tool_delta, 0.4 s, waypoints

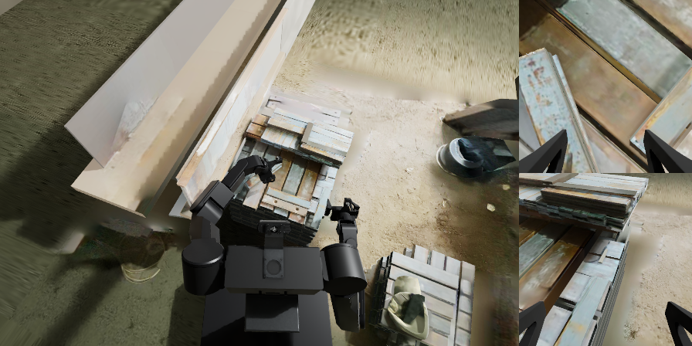R 378 1179 531, 3 35 93, 100 1 -3, 99. L 65 1217 695, 45 88 16, 33 0 -94, 65. Camera 1288, 1 86 50, 100 -1 0

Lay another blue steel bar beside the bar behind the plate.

R500500500 L474461498516500469507
